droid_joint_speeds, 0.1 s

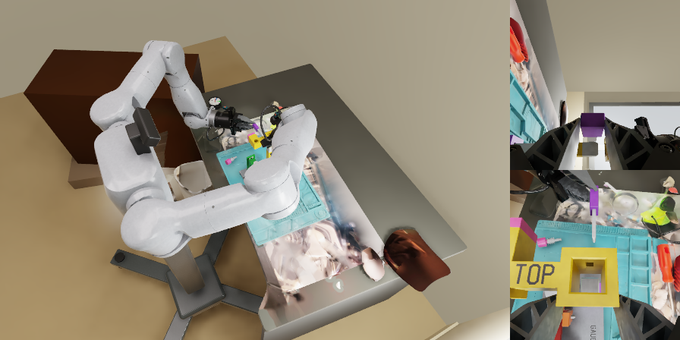R joints 19 -74 -32 -74 75 26 47, 465 74 213, -2 50 -87, 100 3 0, 36. L joints 169 46 -91 -92 175 6 -82, 453 220 167, 74 -67 3, 0 4 100, 19. Camera 68 -577 1118, 26 51 -82, 89 -45 0

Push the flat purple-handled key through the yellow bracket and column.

[0.00, 0.00, 0.00, 0.00, 0.00, 0.00, 0.00, 0.76, 0.12, 0.11, -0.05, 0.01, -0.13, -0.09, -0.02, 0.95]
